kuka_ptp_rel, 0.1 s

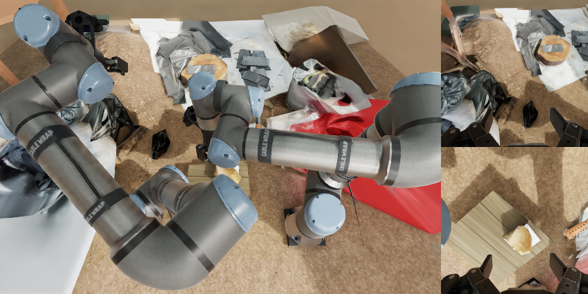R joints -17 -83 -112 -85 95 25, 212 26 204, -14 -15 -98, 73 -68 0, 88. L joints -45 -54 -110 -85 69 42, 380 360 416, 48 -3 -88, -2 -100 2, 88. Camera -194 39 1002, 48 -2 -88, -1 -100 2

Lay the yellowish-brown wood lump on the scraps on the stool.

END
